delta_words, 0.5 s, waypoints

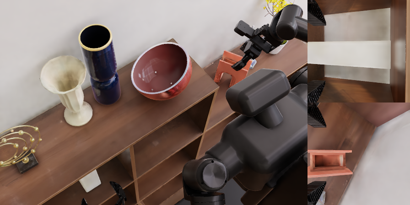R 375 1321 975, -36 91 19, 45 -1 89, 105. L -215 1319 382, -54 17 82, 83 -1 55, 105. Camera 1539, 0 87 50, 100 0 0

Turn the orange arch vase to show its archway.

R right 19 up 3 away 12 tipnear 2 ccw 1 tipright 4 L left 1 up 1 tipaway 0
